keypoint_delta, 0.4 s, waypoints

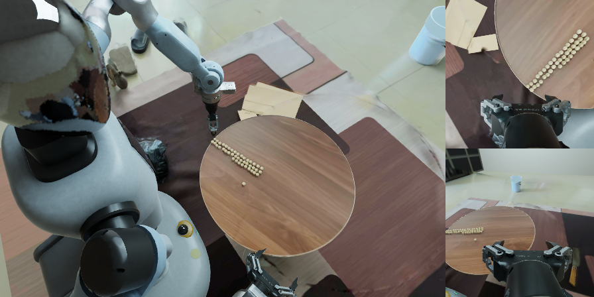R 159 886 170, 56 57 60, 73 1 -69, 104. L -42 1070 749, 1 100 0, 10 0 -100, 104. Camera 1152, 0 86 51, 100 0 0

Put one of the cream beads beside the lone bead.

L509516487495500551508500448
